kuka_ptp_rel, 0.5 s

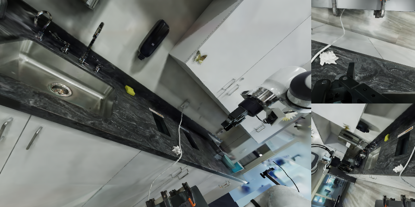R joints 1 -47 -3 -145 3 97 -3, 295 6 337, -4 8 -100, -1 100 8, 88. Camera 171 612 362, 63 -73 -28, -43 -62 66

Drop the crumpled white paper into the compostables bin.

PTP_REL {A1 -6.13, A2 5.60, A3 0.68, A4 -5.50, A5 -0.36, A6 12.08, A7 13.44}
